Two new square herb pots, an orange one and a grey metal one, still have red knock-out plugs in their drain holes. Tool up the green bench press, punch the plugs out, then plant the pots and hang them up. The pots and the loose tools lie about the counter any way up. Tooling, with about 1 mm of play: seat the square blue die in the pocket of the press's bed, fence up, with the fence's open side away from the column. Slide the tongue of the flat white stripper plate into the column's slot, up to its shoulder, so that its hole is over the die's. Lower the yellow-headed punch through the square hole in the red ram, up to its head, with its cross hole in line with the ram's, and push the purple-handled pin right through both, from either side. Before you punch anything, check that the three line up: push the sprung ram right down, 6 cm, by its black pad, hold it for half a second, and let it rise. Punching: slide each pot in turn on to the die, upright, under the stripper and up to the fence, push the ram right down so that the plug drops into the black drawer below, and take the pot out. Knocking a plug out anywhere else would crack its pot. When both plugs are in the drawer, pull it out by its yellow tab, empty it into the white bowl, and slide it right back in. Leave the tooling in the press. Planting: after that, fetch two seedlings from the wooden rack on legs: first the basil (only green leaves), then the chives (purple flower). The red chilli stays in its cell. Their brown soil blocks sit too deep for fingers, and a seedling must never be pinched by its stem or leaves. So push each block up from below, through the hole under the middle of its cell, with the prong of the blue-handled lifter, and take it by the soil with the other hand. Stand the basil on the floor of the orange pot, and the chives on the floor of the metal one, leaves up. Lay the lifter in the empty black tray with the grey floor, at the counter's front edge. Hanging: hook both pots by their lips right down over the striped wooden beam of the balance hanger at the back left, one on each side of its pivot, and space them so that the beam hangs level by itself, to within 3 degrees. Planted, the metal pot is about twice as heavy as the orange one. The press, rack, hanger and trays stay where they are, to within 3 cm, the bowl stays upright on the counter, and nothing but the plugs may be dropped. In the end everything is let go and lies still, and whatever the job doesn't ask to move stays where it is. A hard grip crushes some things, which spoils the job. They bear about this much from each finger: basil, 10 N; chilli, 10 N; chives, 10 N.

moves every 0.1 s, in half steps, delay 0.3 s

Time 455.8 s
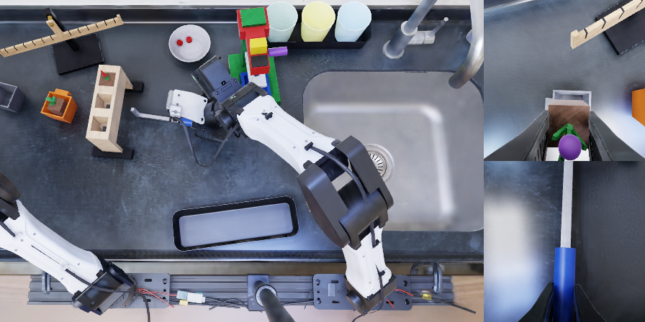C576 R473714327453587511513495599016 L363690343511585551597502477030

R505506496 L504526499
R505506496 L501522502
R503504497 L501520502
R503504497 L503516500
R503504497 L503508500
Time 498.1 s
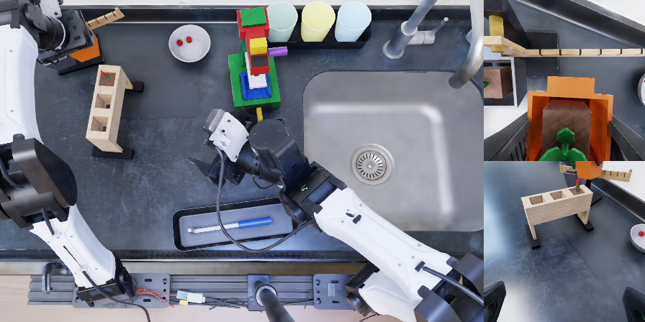C576 R481679308423548542548500588094 L415683362506590543594480528054

L497510537507492508490
L496512535508492509490
L496508532508494509490
L496510532508494509490
L496516530505494509490
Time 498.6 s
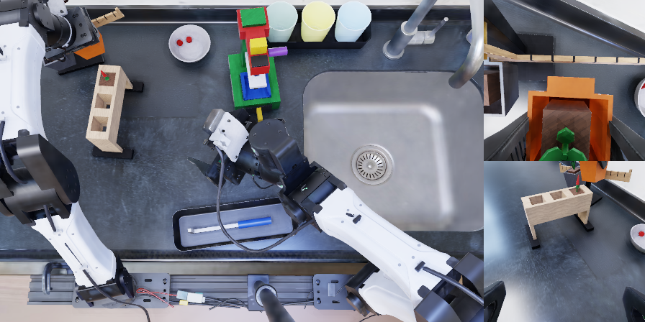C576 R481679308423548542548500588094 L416685364506590543593479531054

L495516528505494509490
L497518527505494509490
L497518524502494509490
L496520522502494509490
L494518521502494509490
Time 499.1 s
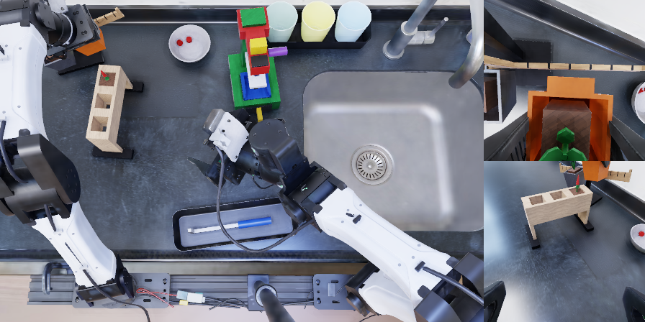C576 R481679308423548542548500588094 L417685366506589546593479530054

L494518521502494509490
L496516517501494507490
L496510511500496506490
L494504505
L494496502
